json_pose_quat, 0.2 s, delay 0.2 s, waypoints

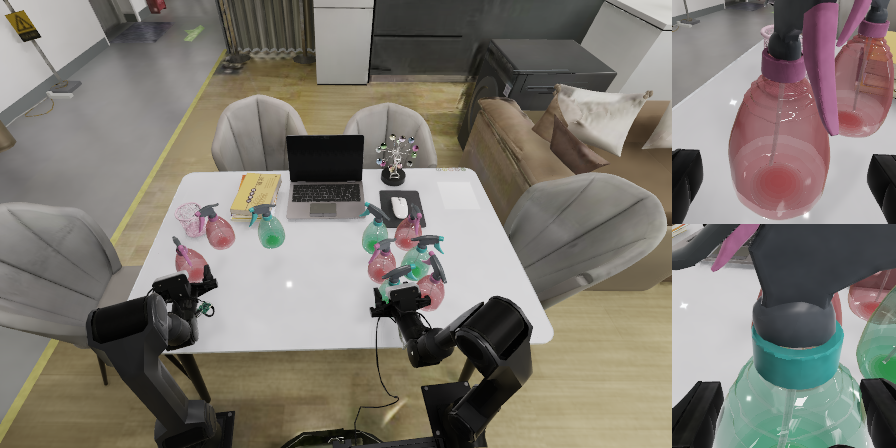R 311 -177 85, 92 14 -36, 16 -99 2, 69. L 384 401 93, 93 26 -26, 27 -96 0, 89. Camera -115 0 864, 66 -3 -75, -5 -100 0
{"right": {"position": [0.311, -0.177, 0.085], "rotation": [0.036, -0.820, -0.074, -0.566], "gripper": 0.069}, "left": {"position": [0.384, 0.401, 0.093], "rotation": [0.083, -0.786, -0.110, -0.603], "gripper": 0.089}}

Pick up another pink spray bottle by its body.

{"right": {"rotation": [0.037, -0.819, -0.072, -0.568], "gripper": 0.082}, "left": {"position": [0.393, 0.405, 0.085], "rotation": [0.083, -0.786, -0.109, -0.603], "gripper": 0.090}}
